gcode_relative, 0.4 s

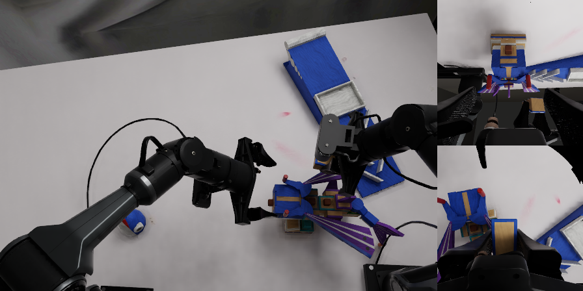R 241 -175 179, 15 38 -91, 94 -33 1, 31. L 197 -48 182, -9 -67 -74, 99 -14 1, 99. Camera -4 -1 843, 42 6 -91, -8 -99 -10

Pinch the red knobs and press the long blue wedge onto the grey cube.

T1 G91 G1 X-28.5 Y12.0 Z-6.4 A0.2 B0.0 C5.6 S0.0
T2 G91 G1 X0.0 Y0.9 Z0.5 A0.0 B-0.1 C-0.2 S99.8
